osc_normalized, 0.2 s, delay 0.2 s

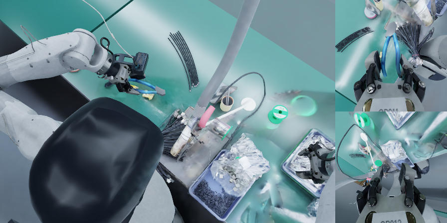R 438 -303 273, 14 28 -95, -66 -69 -30, 44. L 331 247 203, 38 -55 -74, -85 -52 -5, 53. Camera 17 -169 1094, 31 28 -91, 67 -74 0

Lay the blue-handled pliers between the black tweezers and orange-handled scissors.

[0.000, 0.001, 0.002, 0.000, 0.000, 0.000, 0.29, 0.000, 0.147, -0.081, 0.004, 0.004, 0.101, 0.26]
